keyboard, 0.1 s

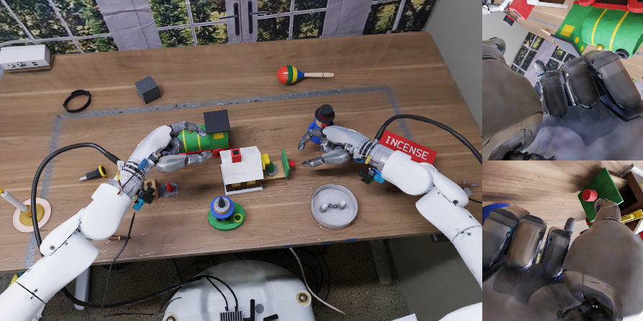R 167 815 489, -70 71 -12, 9 -8 -99, 38, tips -48 -145 227, -44 -192 228, -17 -148 123, 4 -150 118, 19 -160 112. L -84 694 444, 84 50 18, -26 8 96, 46, tips -73 132 225, -73 189 225, -34 144 125, -13 145 122, 3 153 113. Camera 879, 0 86 50, 100 0 0

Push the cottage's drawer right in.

R> z2 L> d6 f8 z2
